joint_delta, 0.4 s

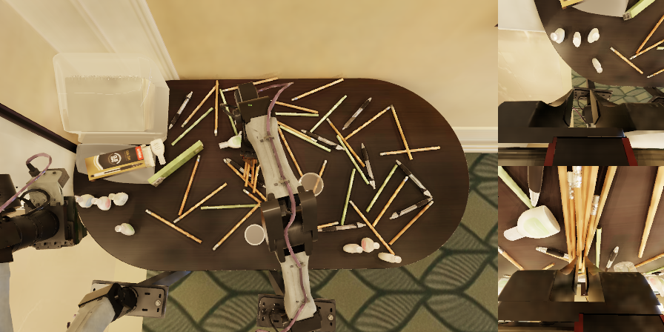R joints 18 140 123 -75 1 18, 406 -86 31, -3 -2 -100, 1 -100 2, 12. L joints 25 67 68 -76 4 18, 173 311 173, 25 3 -97, 12 -99 0, 36. Camera 195 -85 822, 24 2 -97, 8 -100 0

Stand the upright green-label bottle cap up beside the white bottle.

R502501505500496501499 L500500500500500500501
